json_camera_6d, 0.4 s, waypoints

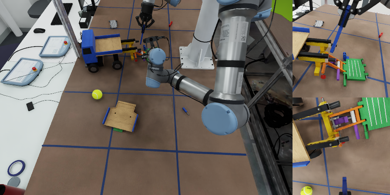R -22 -454 1167, -20 83 52, 98 17 12, 9. L 29 -278 1101, -8 -27 96, 97 -23 2, 28. Camera 998, 0 -57 -82
{"right": {"position": [-0.022, -0.454, 1.167], "rotation": [-0.009, -0.531, 0.847, 0.979, 0.167, 0.115], "gripper": 0.009}, "left": {"position": [0.029, -0.278, 1.101], "rotation": [-0.211, -0.935, -0.284, 0.974, -0.226, 0.020], "gripper": 0.028}}

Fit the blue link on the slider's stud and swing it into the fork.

{"right": {"position": [-0.070, -0.524, 1.259], "rotation": [0.416, -0.527, 0.741, 0.797, 0.603, -0.019], "gripper": 0.000}, "left": {"position": [0.136, -0.132, 1.086], "rotation": [-0.476, -0.872, 0.111, 0.879, -0.470, 0.079], "gripper": 0.029}}
